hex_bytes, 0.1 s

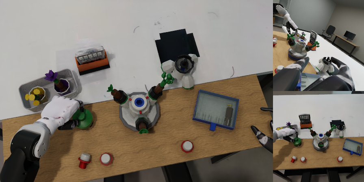R 323 784 209, -87 1 49, 44 -40 80, 47, tips 1 88 169, 0 151 180, -12 94 122, -29 102 125, -46 105 121. L -174 911 254, 26 97 -3, 34 -6 94, 24, tips -2 107 157, -3 157 162, 11 110 106, 31 106 108, 49 108 108. Camera 1005, 0 94 35, 100 0 0

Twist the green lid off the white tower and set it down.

80080080080080080073C80080080080080080080080080080080080080080080080C7FD83D800800800FFF800800800800800800800800800800800800800800800
